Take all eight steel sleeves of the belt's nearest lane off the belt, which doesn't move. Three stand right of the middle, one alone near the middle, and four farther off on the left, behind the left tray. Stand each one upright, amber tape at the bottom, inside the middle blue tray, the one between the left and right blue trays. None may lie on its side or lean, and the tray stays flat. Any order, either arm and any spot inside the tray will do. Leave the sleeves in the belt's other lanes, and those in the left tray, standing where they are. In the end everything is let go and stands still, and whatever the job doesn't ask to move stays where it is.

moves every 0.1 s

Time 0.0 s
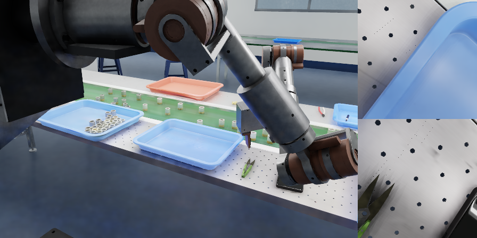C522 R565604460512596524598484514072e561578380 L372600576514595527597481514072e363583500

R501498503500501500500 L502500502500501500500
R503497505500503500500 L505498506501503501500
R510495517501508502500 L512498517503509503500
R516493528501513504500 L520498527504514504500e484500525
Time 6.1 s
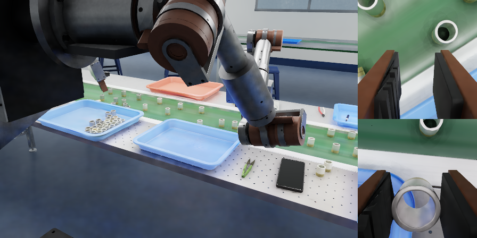C522 R560597491511597523591499459024e545574414 L410599591527596512540500408019e352572531

R472501493 L491498505497529508500
R471501494 L492498505498529508500
R471500494 L491499504499529509500
R472502494500499500490 L492498504501529509506
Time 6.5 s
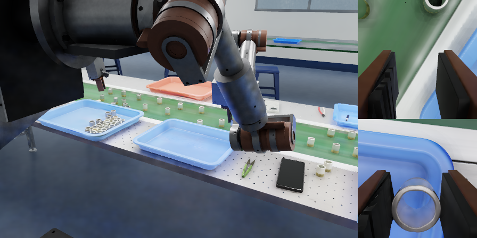C522 R547597488511597523591499460024e540577413 L407599592517599499495500400024e348562542

R472505494 L492498505501530509506
R476512494500499501490 L492499504502530509500
R480519495 L492498504503529508500
R488525496 L492499504504529508506
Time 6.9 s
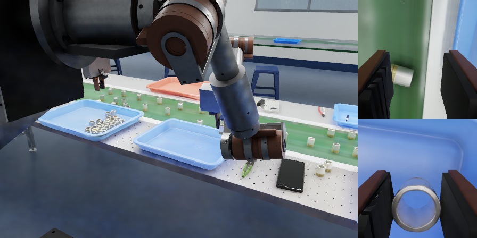C522 R538603486510597523592500461024e534582409 L403599594502600499449500414029e347555548

R494527498e499509483 L492499505505529507506
R497524498e502507485 L491499504506529507500
R499521498 L491499504507529506500
R500514499 L492500504507529505506
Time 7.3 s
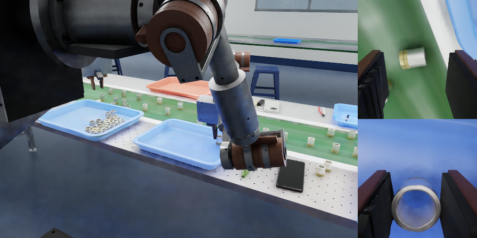C522 R537613485510597523592500461024e533584404 L400598596495599510416501446035e342553552

R500507499 L492500505507529505506
R500502500 L492500505508529504500
L491500504509530502500
L490502504509530501506
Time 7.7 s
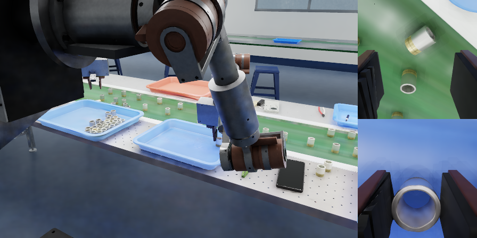C522 R537614485510597523592500461024e533585403 L398598598499597525400502490041e331554553

L490504504509529501506e465506500
L491510504508528500500e462507498
L491516504508528499500
L490518503507524499500
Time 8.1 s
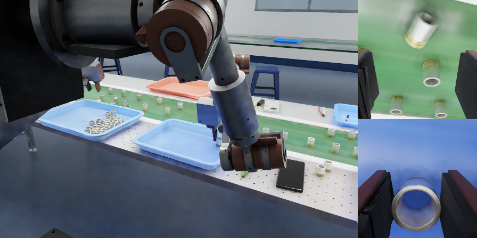C522 R537614485510597523592500461024e533585403 L395602599514592535406501535044e314556553

L491520502505519499500
L494514501503512499505
L495508501501505500505
L498503501
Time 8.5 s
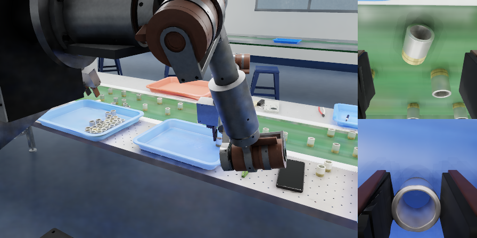C522 R537614485510597523592500461024e533585403 L394608600521591536413501549049e305557551

Re505499498
Re504499498
hold
hold
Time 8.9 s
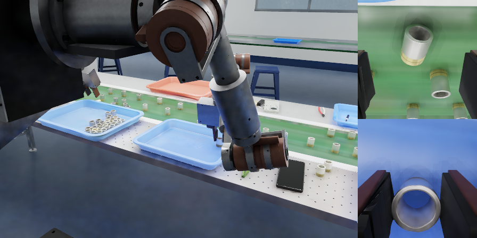C522 R537614485510597523592500460024e534585403 L394608600521591536413501549049e305557551

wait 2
L501502503
L503505506
L504512507
L504518507500501500500
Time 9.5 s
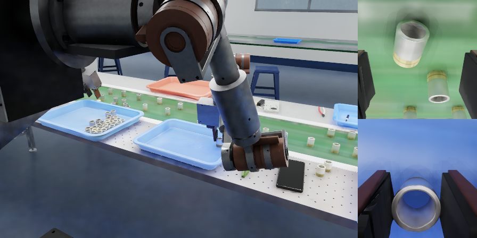C522 R537614485510597523592500460024e534585403 L394611603521591537413500549049e306557551

L502520503
L500521500
L499514499
L499507499
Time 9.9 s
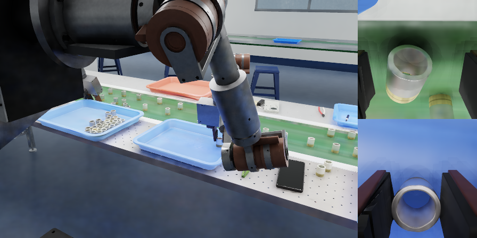C522 R537614485510597523592500460024e534585403 L394618603521591536413500550049e307560549

L500504500500500500465
L500502500500500500465
L500500500500500500485
L500500500500500500489
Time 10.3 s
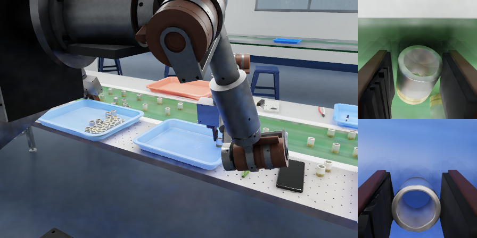C522 R537614485510597523592500460024e534585403 L395618604522590537413500550026e307560549

L500501499500500500489
L500501499500500500489
hold
hold
R500500500501499500514 L500495500
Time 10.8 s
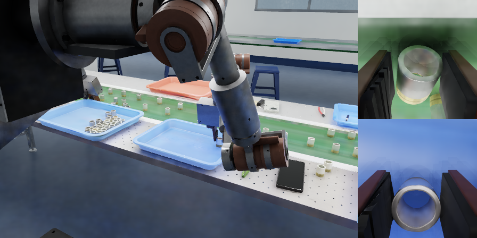C522 R537614485510597523592500461028e534585403 L395618603521590537413500550026e307559549

R500500500501499500513 L500489500
R500494499 L501475499
R500488500 L502461498499499500490
R500480502 L512460489496495502490
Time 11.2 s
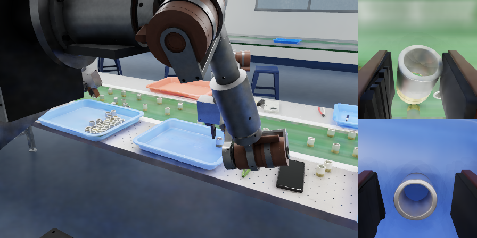C522 R537611485510597523592500461036e535584404 L395607602519592535412500548026e311556552

R501473502 L521463480493491503490
R505481507500501499500 L536476467489486504490
R509492512500502499500 L543489457486482506490
R513497517501503500500 L549495451484482504490
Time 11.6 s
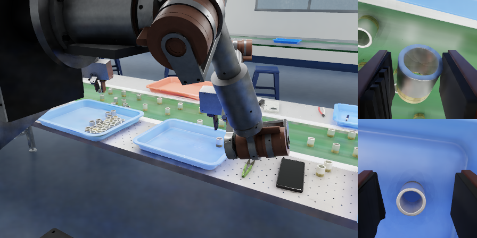C522 R540604488511597522591499459036e537580410 L409599586505598520403499525025e335553553

R516499521501504500500 L550497451483481503490
R517499523500504500500 L549499450482481502490
R517499524501504500500 L548498450482481501490
R518499524501504500500 L547498451482481499490
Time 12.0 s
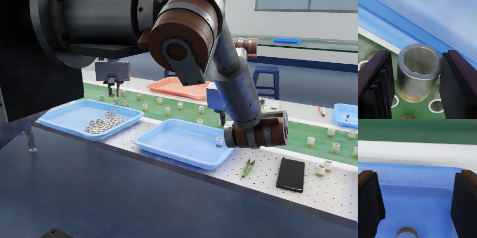C522 R547605498513597522588499452036e537575417 L430599565500600493400499494025e361551545

R518499523500504500500 L548498450482481498490
R517498523500504500505 L547498450482481497490
R517498523501504500505 L547498450483480495490e529504472
R518500524501504500500 L546499450483480494490e522509472
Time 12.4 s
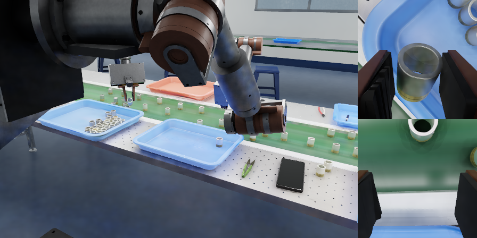C522 R555605508514597521584499446041e538570424 L451598544512594469407500464025e375552534

R518501523500505500500 L547499450483481493490
R515503520500504500500 L546499452484481492490
R512505517501502500500 L545499451484481491490
R507505510 L545500450485480490490
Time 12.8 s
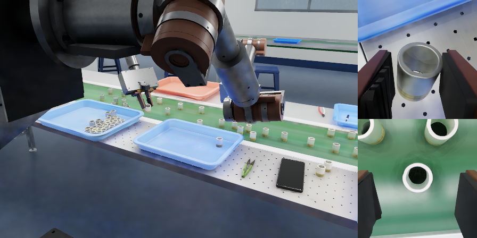C522 R561607516515597520582499442041e538564430 L472597523537581454423499437025e379560521

R503503504500501500500 L545500450486480488490e493531469
R501501502 L544500450487481487490e488532468
L543502451489481487490
L544503450489481486490
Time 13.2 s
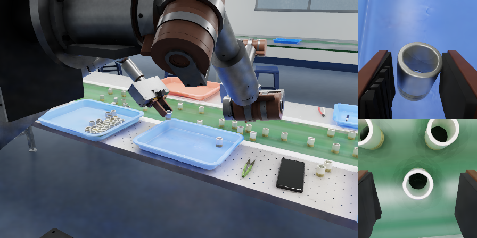C522 R561607517516597520581499442041e537563431 L493597503567562458447500415025e376574504

L543504449489482486490e490526450
L535511457492485488490e485520470
L528519464495488490490
L516525478497492494490
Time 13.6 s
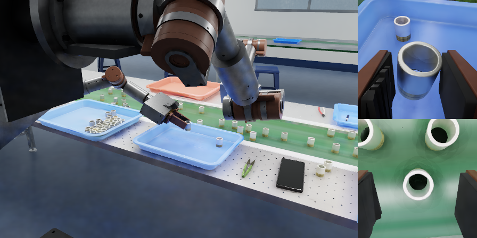C522 R561607517516597520581499442041e537563431 L508602487585544470467498406025e372581490

L505529487499497498490e491505504
L502524495e493502516
L499522499
L500513500
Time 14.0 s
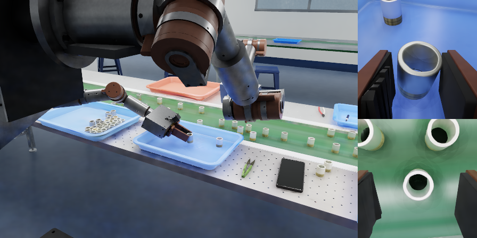C522 R561607517516597520581499442041e537563431 L509612485586543471469498405025e369583492

L500507500e498498517
L500503500e497498516
L499502500
hold
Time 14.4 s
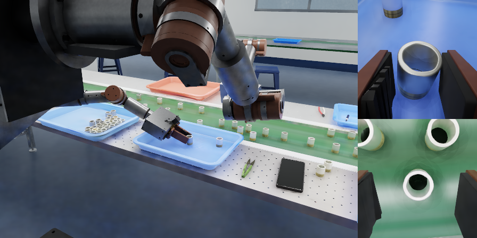C522 R561607517516597520581499442041e537563431 L509613485586543471469498405025e369582496

hold
L500501500
L500502500
L500502500e499497515
L500502500e498496519
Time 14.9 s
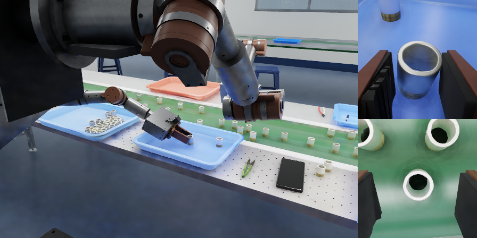C522 R561607517516597520581499442041e537563431 L509613485586542471469498405025e369582498

L499502500
L500502500
L500503500
L500503500e499496514
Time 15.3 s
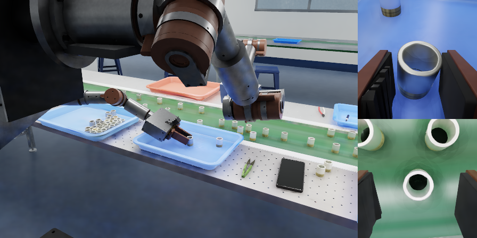C522 R561607517516597520581499442041e537563431 L509614485586542471469498405025e368581501

L500502501e500495516
L499503501
L500502500
L500502500
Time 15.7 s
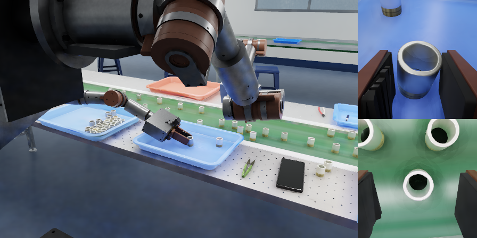C522 R561607517516597520581499442041e537563431 L510614485586542471469499405025e368580504

L500502500
L500503500
L500500500
L500500500
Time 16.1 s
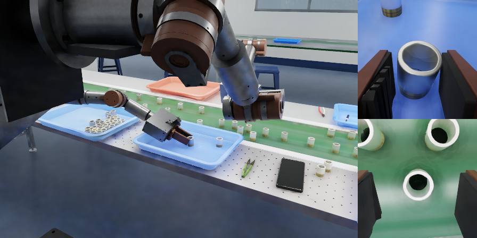C522 R561607517516597520581499442041e537563431 L510614485586542471469498405025e369580504

hold
hold
L500500500500500500514
L500500500500500500513
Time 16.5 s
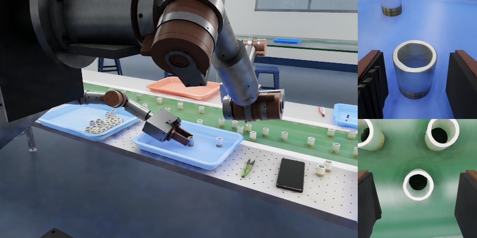C522 R561607517516597520581499442041e537563431 L510614485586542471469498405035e369580504

L500495500
L500488500
L499478502
L498470503e499496510
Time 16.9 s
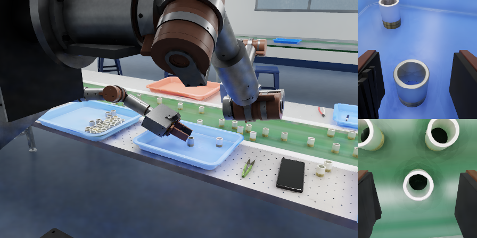C522 R561607517516597520581499442041e537563431 L509608485586542471469498405037e368579506

L491479513501501502500e496493522
L484491522502502505500
L475496536503503507500
L468498546504504508500
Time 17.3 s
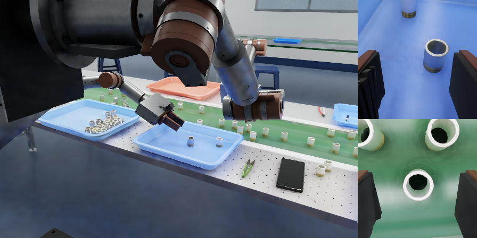C522 R561607517516597520581499442041e537563431 L500604496580551469465498406037e364575519

L465501552505504509500
L464499552505504510500
L464499553505504510500e484482531
L464499553505504509500e486483526
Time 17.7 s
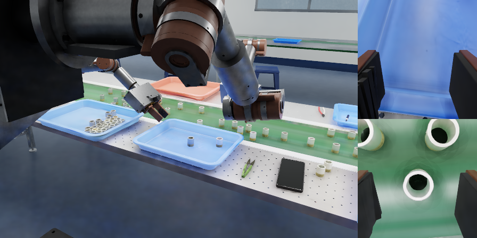C522 R561607517516597520581499442041e537563431 L483605518569565468458499409037e356566535

L465498552504504509500
L464498552505504509500
L464499552506504509500
L464500552505504510500e492481518
